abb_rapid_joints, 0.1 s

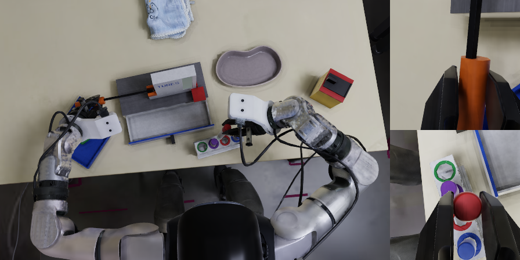R joints -59 -64 30 -24 57 62 54, 229 -52 149, -2 73 -68, 98 -12 -16, 16. L joints -15 79 -17 8 -2 -11 -33, 331 260 75, 69 -29 -66, -71 -10 -70, 18. Camera 114 31 921, 15 -1 -99, -7 -100 0
T_ROB_R: MoveAbsJ [-59.3,-63.6,29.5,-23.7,57.1,62.3,54.3], vmax, fine, tool0;
T_ROB_R: g_MoveTo 16.4;
T_ROB_L: MoveAbsJ [-15.0,78.6,-16.7,7.6,-2.2,-11.2,-33.5], vmax, fine, tool0;
T_ROB_L: g_MoveTo 17.9;

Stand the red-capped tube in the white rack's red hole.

T_ROB_R: MoveAbsJ [-61.4,-65.1,31.6,-25.8,53.1,59.9,57.1], vmax, fine, tool0;
T_ROB_R: g_MoveTo 0.0;
T_ROB_L: g_MoveTo 0.0;
